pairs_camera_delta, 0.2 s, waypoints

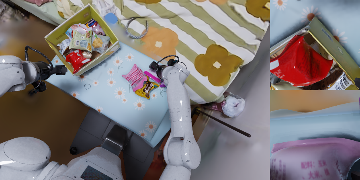R 122 -110 1010, -21 -24 95, 78 54 31, 74. L -349 -94 788, 13 -18 97, -99 -1 13, 78. Camera 1039, 0 -5 -100

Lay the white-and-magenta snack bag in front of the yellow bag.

R: position x=+0 y=+0 z=-1 rotation rx=+0.0 ry=+0.0 rz=-0.5 grip=-7 | L: rotation rx=+0.0 ry=+0.0 rz=+0.0 grip=+1
